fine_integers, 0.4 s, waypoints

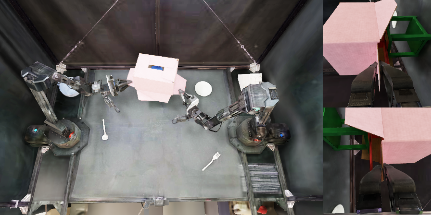R 191 -109 137, 80 60 2, -3 0 100, 2. L 247 145 139, 17 -98 0, -4 0 -100, 3. Camera -308 4 1033, 42 -2 -91, -2 -100 1
19146,-10891,13657,8063,16495,16644,247,24682,14491,13906,-2270,21467,-21466,259

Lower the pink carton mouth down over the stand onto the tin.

19235,-10988,12384,8104,16468,16649,0,24459,14496,12561,-2272,21478,-21512,0
